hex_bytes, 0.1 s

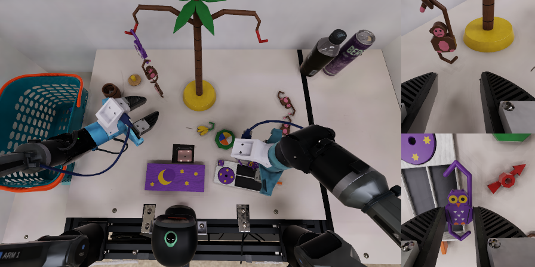R 166 536 58, -2 100 -3, 28 3 96, 31. L -167 524 234, 64 44 63, 65 12 -75, 46. Camera 583, -1 96 28, 100 1 0

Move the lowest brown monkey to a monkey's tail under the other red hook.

7F57F180A81C7F67EEBA882E7C182D7C08707BD7E8
